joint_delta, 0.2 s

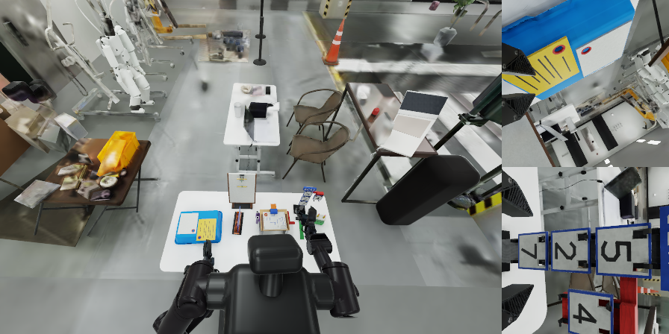R joints -4 -22 14 -76 -27 1 -12, 567 -323 165, 92 -9 -39, -9 -100 0, 80. L joints 26 28 -34 -88 95 -51 -14, 317 324 135, 95 18 -26, 31 -48 82, 23. Camera -81 67 1420, 62 -1 -79, 1 -100 2

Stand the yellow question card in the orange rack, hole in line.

R500500500500500500500501 L550473597423693640386501
